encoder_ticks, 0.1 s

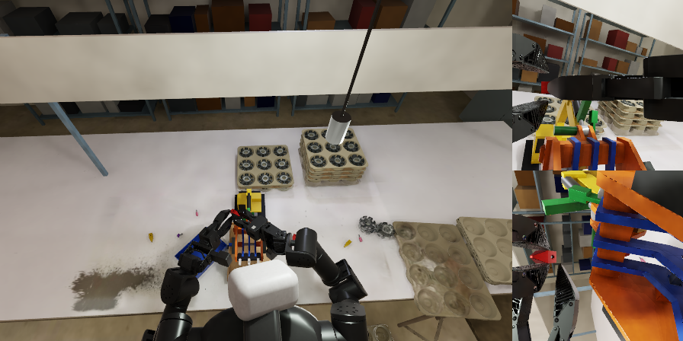R joints -33 -21 28 -131 111 -63 31, 485 80 327, 67 68 -30, -69 72 9, 17. L joints 8 24 -4 -141 -49 6 -43, 480 104 326, 83 -53 -16, -27 -13 -95, 36. Camera -57 16 1258, 64 -3 -77, -5 -100 0
1669,1805,2366,556,3308,1334,2406,17,2136,2323,2000,442,1492,2112,1564,36

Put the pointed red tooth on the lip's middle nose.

1669,1805,2366,556,3308,1334,2406,0,2125,2320,1991,452,1487,2115,1563,36
